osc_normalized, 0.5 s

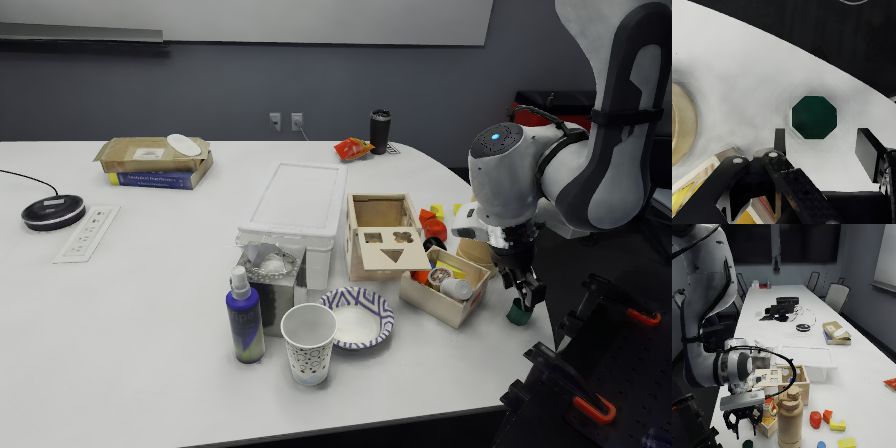R 306 -122 72, -22 -34 -92, -86 52 1, 55. Camera 166 518 592, 58 -59 -56, -70 -71 3

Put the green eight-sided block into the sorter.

[-0.064, -0.070, -0.176, 0.000, 0.000, 0.000, -0.26]
